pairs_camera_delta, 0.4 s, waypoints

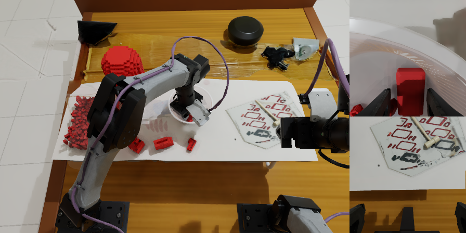R 309 38 504, 3 4 100, 100 0 -3, 89. L 50 -8 760, 12 54 84, -73 62 -30, 35. Camera 700, -4 -44 -89

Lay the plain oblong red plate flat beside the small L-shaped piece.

R: position x=+0 y=+0 z=+1 rotation rx=+0.0 ry=+0.5 rz=-0.1 grip=+1 | L: position x=+0 y=+4 z=+3 rotation rx=+0.0 ry=-0.1 rz=-0.2 grip=-22
